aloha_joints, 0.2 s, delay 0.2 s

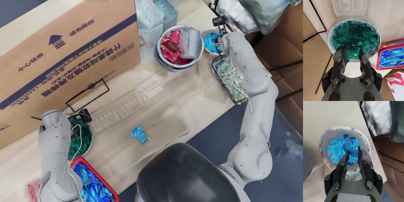R joints 1 -33 -42 -37 28 4 23, 504 -712 116, 45 -39 -80, -42 -88 20, 27. L joints -13 -79 60 -46 25 -54 -8, 542 237 123, 0 0 -100, -99 12 0, 30. Camera 191 10 1306, 20 -15 -97, -59 -80 0
[-0.234, -1.381, 1.055, -0.802, 0.445, -0.945, -0.144, 0.25, 0.025, -0.579, -0.740, -0.654, 0.496, 0.069, 0.402, 0.22]

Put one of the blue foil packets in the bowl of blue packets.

[-0.234, -1.381, 1.055, -0.802, 0.445, -0.945, -0.144, 0.25, -0.028, -0.606, -0.733, -0.608, 0.517, 0.051, 0.394, 0.00]
